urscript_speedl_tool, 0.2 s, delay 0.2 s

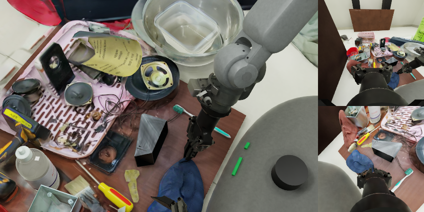R 69 933 393, -33 88 -35, -22 29 93, 9. L -44 729 190, -62 58 53, 65 1 76, 97. Camera 965, 0 86 51, 100 0 0

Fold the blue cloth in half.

speedl(in_tool([0.023, -0.022, -0.075, -0.09, -0.60, 0.41]), a=5) # right
rq_move(255) # right
speedl(in_tool([0.000, 0.000, 0.000, 0.00, 0.00, 0.00]), a=5) # left
rq_move(0) # left
